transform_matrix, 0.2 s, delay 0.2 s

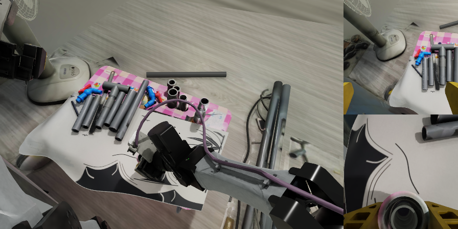R 236 147 75, 23 65 -72, 95 -33 1, 39. L 301 399 410, 77 26 -59, 6 -94 -34, 94. Camera -11 32 701, 56 7 -83, 12 -99 0
right matrix: 0.227 0.945 0.234 0.236 0.683 -0.326 0.654 0.147 0.694 0.011 -0.720 0.075; gripper: 0.039
left matrix: 0.640 0.056 0.766 0.301 -0.225 -0.940 0.257 0.399 0.734 -0.338 -0.589 0.410; gripper: 0.094

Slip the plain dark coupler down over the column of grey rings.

right matrix: 0.226 0.945 0.235 0.238 0.707 -0.325 0.628 0.155 0.670 0.024 -0.742 0.079; gripper: 0.032
left matrix: 0.640 0.056 0.766 0.301 -0.226 -0.940 0.257 0.399 0.734 -0.338 -0.589 0.409
